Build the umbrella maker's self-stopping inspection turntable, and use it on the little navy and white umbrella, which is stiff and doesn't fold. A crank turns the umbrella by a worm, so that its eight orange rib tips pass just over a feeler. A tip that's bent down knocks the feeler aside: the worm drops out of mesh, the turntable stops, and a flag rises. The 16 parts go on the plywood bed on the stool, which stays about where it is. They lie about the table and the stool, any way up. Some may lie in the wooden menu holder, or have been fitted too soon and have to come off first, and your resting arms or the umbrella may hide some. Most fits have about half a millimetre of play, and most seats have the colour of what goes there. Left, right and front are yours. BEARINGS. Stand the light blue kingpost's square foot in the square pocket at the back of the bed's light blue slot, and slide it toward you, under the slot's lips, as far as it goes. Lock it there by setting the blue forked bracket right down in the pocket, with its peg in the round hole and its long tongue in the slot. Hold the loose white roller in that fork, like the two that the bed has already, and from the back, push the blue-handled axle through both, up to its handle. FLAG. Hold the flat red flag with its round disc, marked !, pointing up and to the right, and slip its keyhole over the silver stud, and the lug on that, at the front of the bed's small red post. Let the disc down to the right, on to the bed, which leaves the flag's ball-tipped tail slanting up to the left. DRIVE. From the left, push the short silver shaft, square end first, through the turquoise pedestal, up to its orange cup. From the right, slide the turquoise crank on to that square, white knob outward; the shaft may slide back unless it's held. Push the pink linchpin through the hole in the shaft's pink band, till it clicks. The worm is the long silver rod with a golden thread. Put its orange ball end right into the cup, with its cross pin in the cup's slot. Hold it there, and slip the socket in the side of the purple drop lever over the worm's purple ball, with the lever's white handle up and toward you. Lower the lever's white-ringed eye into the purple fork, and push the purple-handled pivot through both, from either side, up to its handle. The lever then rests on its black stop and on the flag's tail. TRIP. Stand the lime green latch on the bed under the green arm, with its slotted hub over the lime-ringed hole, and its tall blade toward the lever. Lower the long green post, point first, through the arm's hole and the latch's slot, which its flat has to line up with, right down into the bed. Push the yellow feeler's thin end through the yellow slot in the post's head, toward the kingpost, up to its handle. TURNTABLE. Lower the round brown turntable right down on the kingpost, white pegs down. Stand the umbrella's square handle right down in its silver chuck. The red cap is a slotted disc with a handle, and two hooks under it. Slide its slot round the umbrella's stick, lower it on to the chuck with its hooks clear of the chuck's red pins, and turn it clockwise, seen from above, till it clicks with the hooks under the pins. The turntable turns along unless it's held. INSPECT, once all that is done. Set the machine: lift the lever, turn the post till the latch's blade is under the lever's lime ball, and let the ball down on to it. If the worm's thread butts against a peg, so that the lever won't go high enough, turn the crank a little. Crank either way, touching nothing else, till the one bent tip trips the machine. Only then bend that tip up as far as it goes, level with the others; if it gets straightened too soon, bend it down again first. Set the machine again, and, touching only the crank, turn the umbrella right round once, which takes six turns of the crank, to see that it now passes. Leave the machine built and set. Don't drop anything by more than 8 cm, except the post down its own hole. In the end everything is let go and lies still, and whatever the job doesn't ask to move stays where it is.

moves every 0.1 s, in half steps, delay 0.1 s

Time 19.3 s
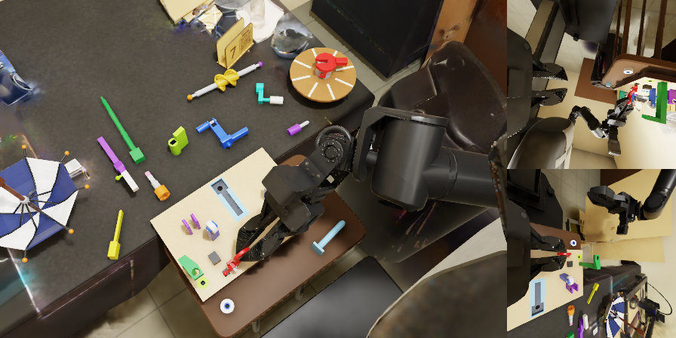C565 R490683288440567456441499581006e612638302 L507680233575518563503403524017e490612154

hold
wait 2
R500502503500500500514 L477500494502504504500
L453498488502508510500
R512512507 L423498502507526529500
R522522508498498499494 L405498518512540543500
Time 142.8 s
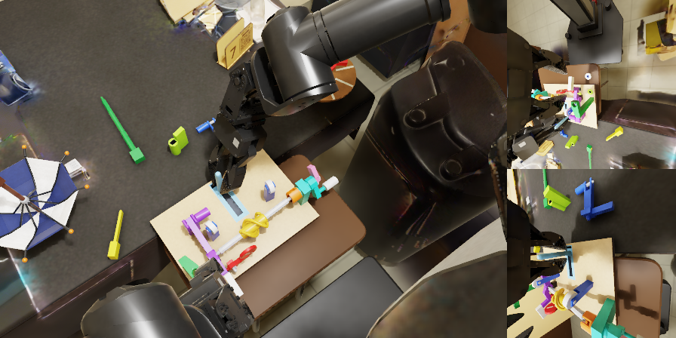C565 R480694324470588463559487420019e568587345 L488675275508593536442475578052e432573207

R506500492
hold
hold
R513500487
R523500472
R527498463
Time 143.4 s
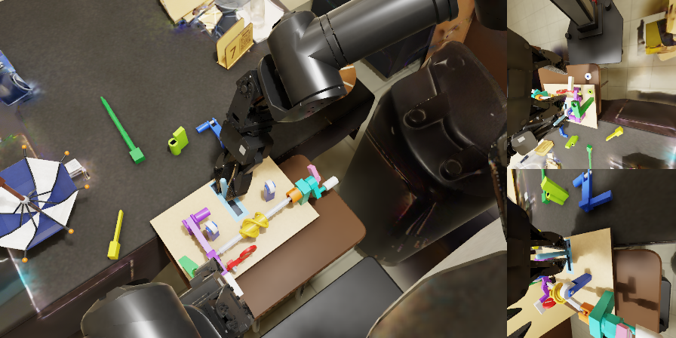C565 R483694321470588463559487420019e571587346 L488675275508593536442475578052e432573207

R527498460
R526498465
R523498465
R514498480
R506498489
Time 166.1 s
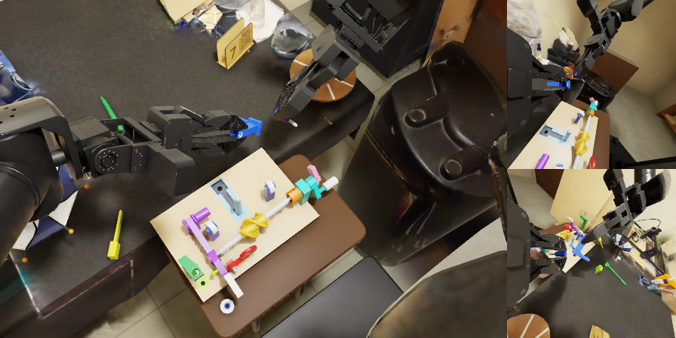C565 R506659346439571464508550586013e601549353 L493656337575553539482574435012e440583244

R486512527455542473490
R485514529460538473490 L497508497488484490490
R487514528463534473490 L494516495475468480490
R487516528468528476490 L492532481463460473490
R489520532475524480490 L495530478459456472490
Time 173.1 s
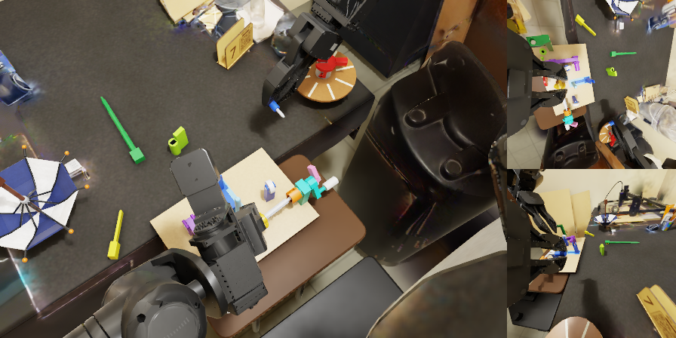C565 R503664354446571455557571542013e582560353 L490669301501583556593478530021e435587206

L508508401524526496526
L506514407521524499519
L503518410520522501507
L501524410522520502500
L497534405522520505500
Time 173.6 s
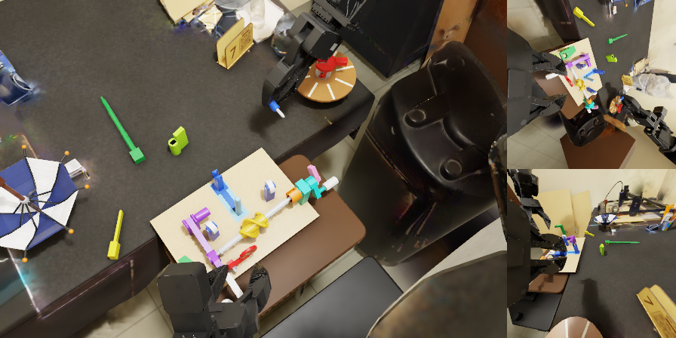C565 R503664354446571455557571542013e582560353 L492669280519566573597474498046e443577174

L492548398522518510500
L486556396523518516500
L477580407518516522500
L467598427515514525500
L469592475509510520500
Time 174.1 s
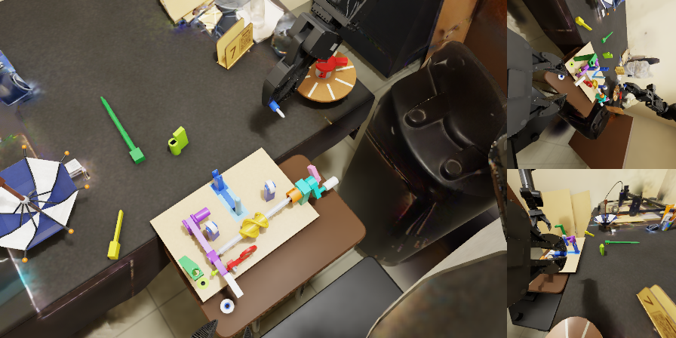C565 R503664354446571455557571542013e582560353 L488681260523551583597492478046e446578170

L471586507503504513500
L486552533503502505500e499554530
L496536533e506538515
L501516521
L501504508
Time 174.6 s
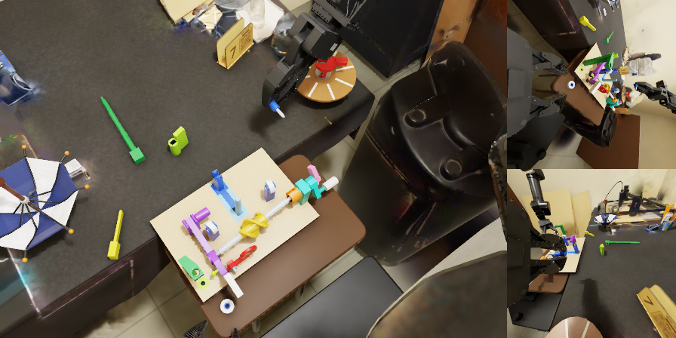C565 R503664354446571455557571542013e582560353 L483696263521550584597501475046e444591180

hold
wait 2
L505512517
L509522533
L512522543
L508520540
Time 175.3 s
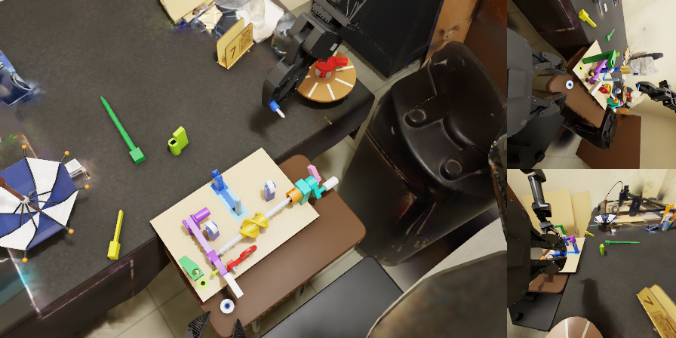C565 R503664354446571455557571542013e582560353 L484699267521550584597501475046e444595182

L505510525500502500460
L502502510500502500460
L499500502500500500463
L499498502500500500476
L499498502500500500476
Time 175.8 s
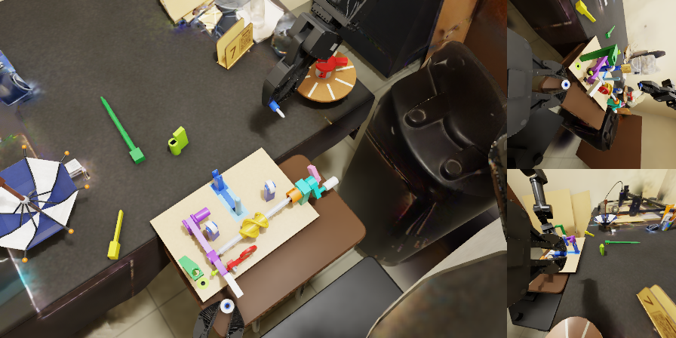C565 R503664354446571455557571542013e582560353 L485701271522550584597501474024e443597185

L499498502500500500476
L500482500
L500466500
L499456502
L502454501
L502470501
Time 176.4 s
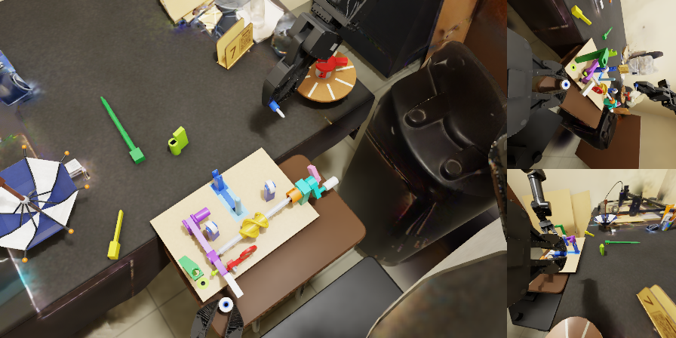C565 R503664354446571455557571542013e582560353 L485695271522551583597501474024e443592182

L500488503
hold
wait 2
R480516489500508500490 L510482478500504503490
R460530476500514497490 L519466454501508506490
R433544456497512495490 L522444464498530522490
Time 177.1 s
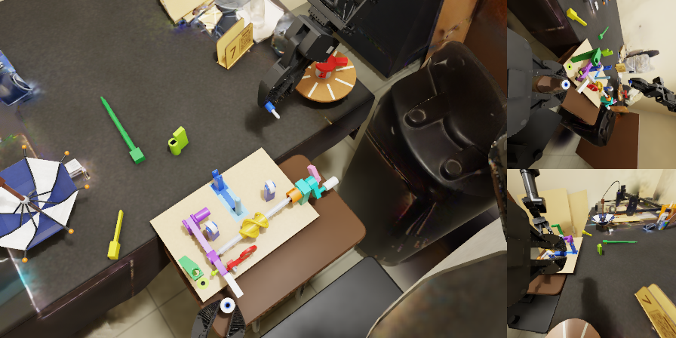C565 R500666354444571458559570540013e581561352 L487690268523550583596503472024e443587178

R405550452498512496490 L523430488495550537490
R396550447500502500490e445574482 L505424532499554546490
R408548446500490503490e445590473 L497436552501552547490
R417536456498488506490 L495446563501554550490
R432530463498484506490 L494452567500552551490
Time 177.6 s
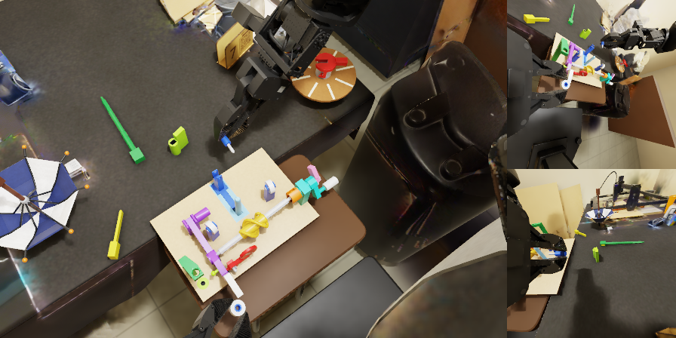C565 R478678342445572458561569539013e569575348 L491678268537566566568529432024e445573170

R454524478501490506490 L495456573501552552490
R468522482e485542480 L497460577503552554490
R489512488e508528496 L497466580504550555490
R489498494 L499468584508550553490
R495496503 L498474586511550553490
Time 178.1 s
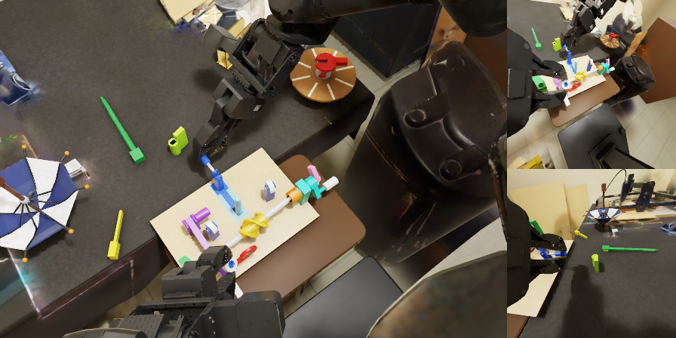C565 R470683336446571455557571542013e560586341 L488670285526583549509548413024e440579182

L494480587516548554490
L488488594521546553490e492550571
L488494598522546552490e497546567
Re510508503 L482508604524540543490
Re510510503 L476518612528538538490
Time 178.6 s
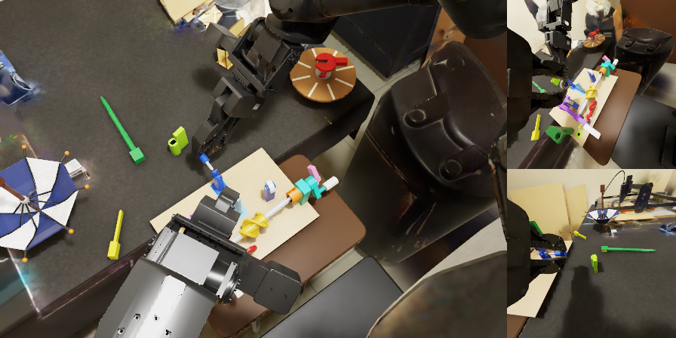C565 R470683337446571455557571542013e561587341 L484666309507582557449552431024e436590201

R497496500 L474532592518526525490
L478542572510512513490
R502500504 L487540541505504507490
R502500504 L498542512
L504528498
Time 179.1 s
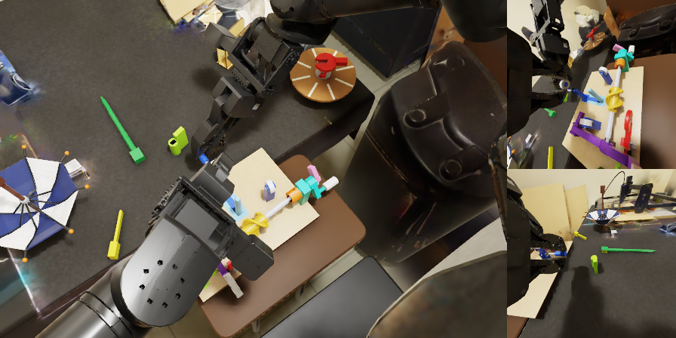C565 R469682337445570455557571542013e561588341 L479673327503575566431549448024e437595213

L501512498
hold
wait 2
L503504500
L504504498
L503508497
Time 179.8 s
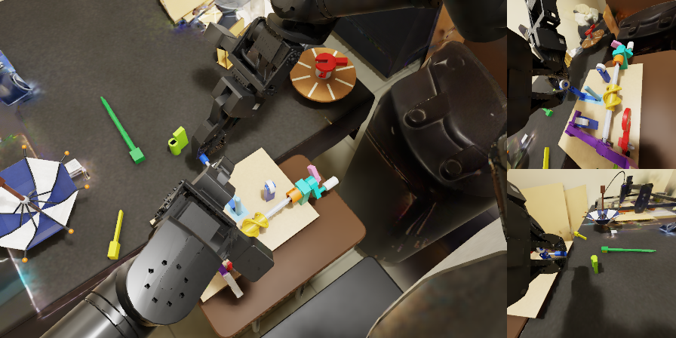C565 R469682337445570455557571542013e562588341 L480676327503575566431549447024e437596214

L501510498
L501512498
L501510498
L501506498
hold
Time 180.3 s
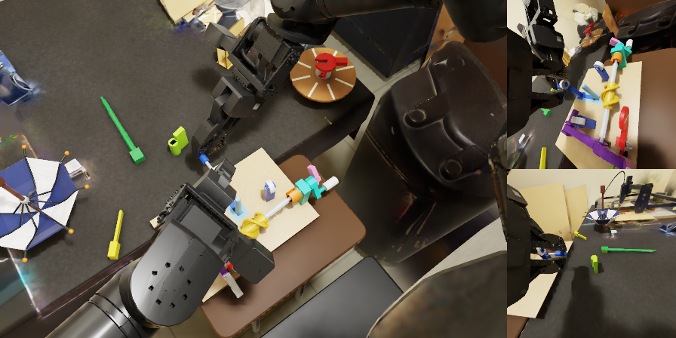C565 R469682337445570455557571542013e562588341 L480678327503575566431549447024e438597214

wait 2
L500508500502500501490
L500514500503498503490
L501520498
L503520497
L500510500
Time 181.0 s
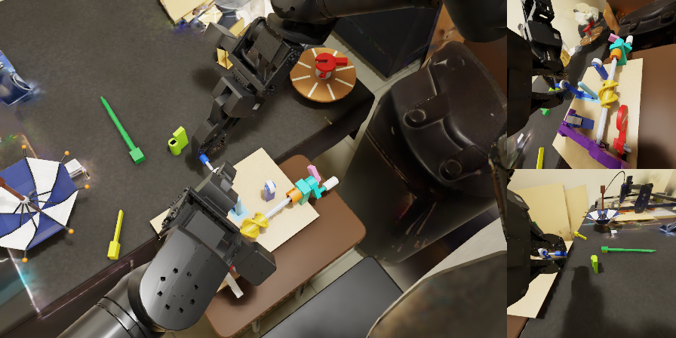C565 R469682337445570455557571542013e562588341 L480680327502574567430549448024e438599214

L500504500
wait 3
L498500499
R501498498502502501490
R504498495e526492519
R506494489
